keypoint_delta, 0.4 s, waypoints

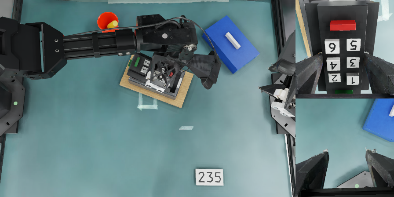R 275 573 169, -38 88 28, 48 -7 87, 46. L 15 669 222, -29 96 -2, -32 -12 -94, 48. Camera 769, -1 98 21, 100 1 0

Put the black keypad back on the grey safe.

R500500500502499504498500496 L499492499517508547489496464
